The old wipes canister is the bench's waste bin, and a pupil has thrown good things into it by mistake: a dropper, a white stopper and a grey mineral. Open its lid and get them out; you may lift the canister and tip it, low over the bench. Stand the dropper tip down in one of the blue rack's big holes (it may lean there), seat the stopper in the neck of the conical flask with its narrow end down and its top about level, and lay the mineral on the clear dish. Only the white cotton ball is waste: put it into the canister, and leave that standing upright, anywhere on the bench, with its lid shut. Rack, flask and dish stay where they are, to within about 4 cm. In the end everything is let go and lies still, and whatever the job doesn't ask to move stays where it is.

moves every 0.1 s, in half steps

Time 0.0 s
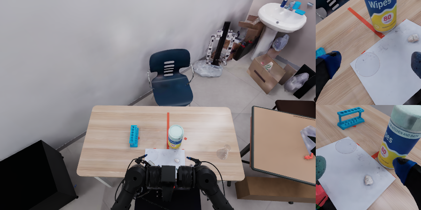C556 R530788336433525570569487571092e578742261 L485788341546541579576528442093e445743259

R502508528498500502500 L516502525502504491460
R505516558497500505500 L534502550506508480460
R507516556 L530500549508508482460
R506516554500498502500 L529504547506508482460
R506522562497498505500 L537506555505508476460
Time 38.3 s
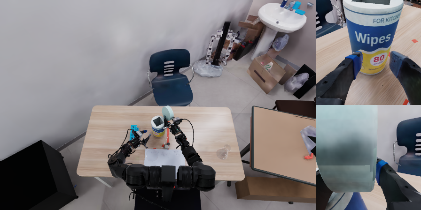C556 R506786422451490586583523550032e547765333 L476800394572515568569500427036e433757322

R492510492 L499496504
R492510492498494500490
R492508492498494498490
R490508492498494498490
R492510492498494498490
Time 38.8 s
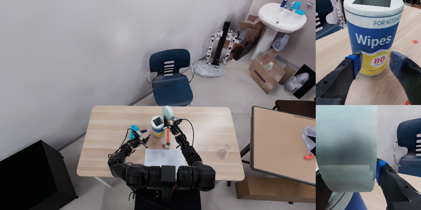C556 R505786422450489586583523551032e546764333 L476800394572515568569500427036e433756322

R494510493
R497508495
R499508496
R499508496
R502506498
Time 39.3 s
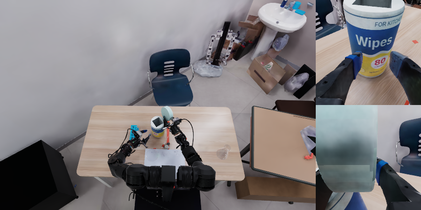C556 R505786421449489585582523552032e546764333 L476800394572515568569500427036e433756322

R502506498
hold
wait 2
R500502500500500500526
R500502500500500500526
R502502502498502500521
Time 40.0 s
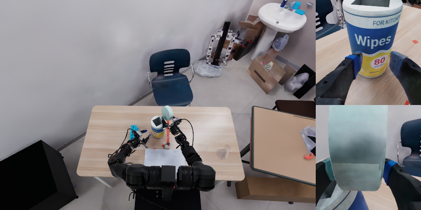C556 R504785421448489585581524553053e546764333 L476800394572515568569500427036e433756322

R504504501
R502504502
R502504500
R502504502
R505486505489498488500
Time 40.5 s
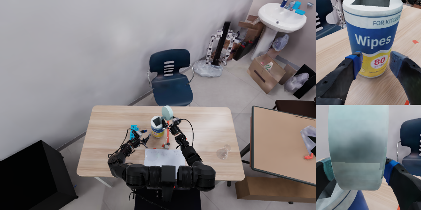C556 R504786421447493585582523553055e547765333 L476800394572515568569500427036e433756322

R509468510478496476500
R515444513478498476500
R513442513479498478500
R510448510478496476500
R515448513478496474500e530474532
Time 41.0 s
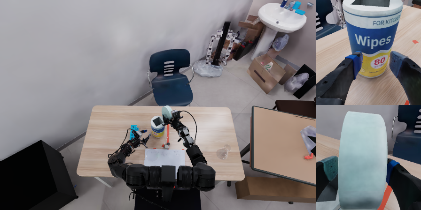C556 R507779423447526581585517550055e554765331 L476800394572515568569500427036e433756322

R511454514491498486500e522478526
R504476507503498493500
hold
hold
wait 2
L511502514
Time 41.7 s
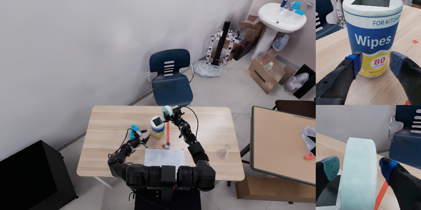C556 R508773424448529580585514550055e556763335 L476800395571515568569500428036e434757323

L523504528502502500500
L535502535
L535504535
R485490487498502500500 L524504525
R472480476498504502500 L517502512
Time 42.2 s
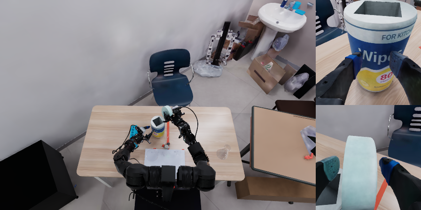C556 R508773423450530581587514548055e556763334 L481800403571513569569501428036e440759329

R456472469 L509504502
R450470470e494502499 L508502500
R441474468502494502500e495500503 L508502498
R437480465502492500500 L510500498
R439490465502494498500 L510500500
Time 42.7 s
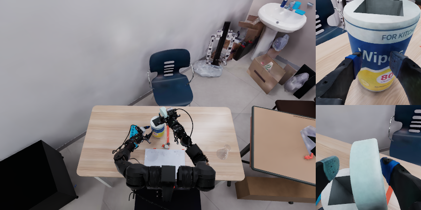C556 R499769418453530583588512546056e555764333 L481801403571514569569501428036e441759329

R436494463503492497500 L510500500
R438506463503492497500 L508500498
R440514462502492498500 L504498499
R442522462501492496500e488500501 L489492488
R447528465501492494500e492498502 L474488477
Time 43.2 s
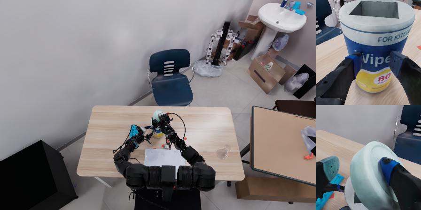C556 R487771410451528582587507550056e551765332 L481799402573514567568501427036e439758328

R454532471502492491500 L464488469
R464532477503496493500 L461490466
R466534479503496493500 L466486467
R470538478501494494500 L464486469
R475536481499496494500e495498503 L464486469
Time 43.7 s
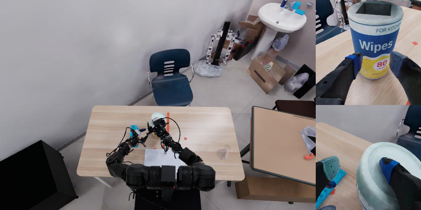C556 R480778406450528582585499552056e548766331 L473796394573514567568501427036e431754322

R478536485499496494500e495496505 L464486469
R481532490501496494500 L477492479
R486528493501498496500 L490500490
R490518494 L497500497
R495512495
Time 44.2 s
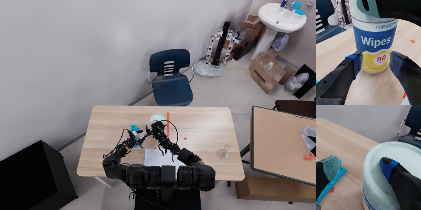C556 R478783405450527582585495553056e547766331 L470794391573514567568501427036e428752319

R501500485 L498502498
R505488478 L498502498
R505482478 L498502498
R507478486
R504480489e516496507
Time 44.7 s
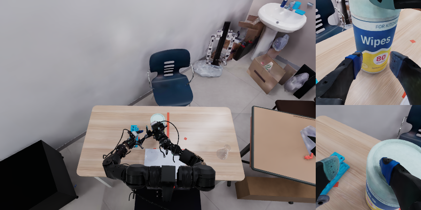C556 R479780401450530581584496554056e550766331 L469795391572514568568501427036e428752319

R502482491e513496505
R503482493
R503478495
R505480495
R503484495
